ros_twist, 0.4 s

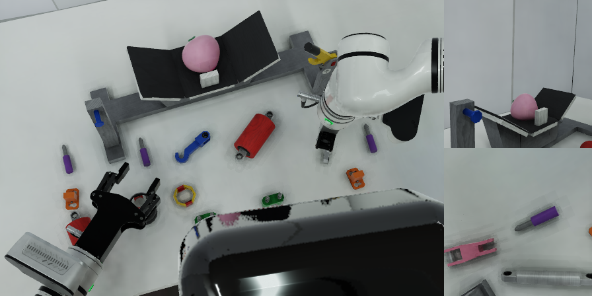R 339 -189 57, 18 -10 -98, -86 46 -21, 0. L 305 130 119, 74 -65 -17, -66 -75 0, 47. Camera 16 71 922, 36 -9 -93, -24 -97 0

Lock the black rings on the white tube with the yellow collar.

right_twist: {linear: {x: 0.006, y: -0.043, z: -0.034}, angular: {x: 0.02, y: -0.02, z: 0.00}}
right_gripper: {position: 0.000}
left_twist: {linear: {x: 0.000, y: 0.000, z: 0.000}, angular: {x: 0.00, y: 0.00, z: 0.00}}
left_gripper: {position: 0.048}
